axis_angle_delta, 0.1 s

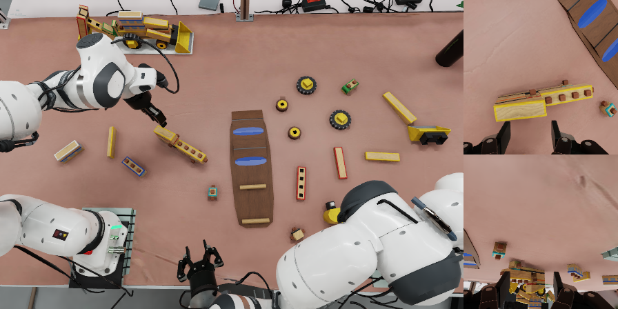R -52 165 119, 75 27 -60, -35 94 -2, 56. L 363 306 183, -16 -23 -96, -61 -74 28, 53. Camera -49 27 1057, 31 3 -95, 0 -100 -3

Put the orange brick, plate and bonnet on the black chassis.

right position: 0.0 0.0 0.0; gripper: 5.5
left position: -0.2 0.8 0.7; rotation: 0.35 0.10 0.93 14.5; gripper: 5.3
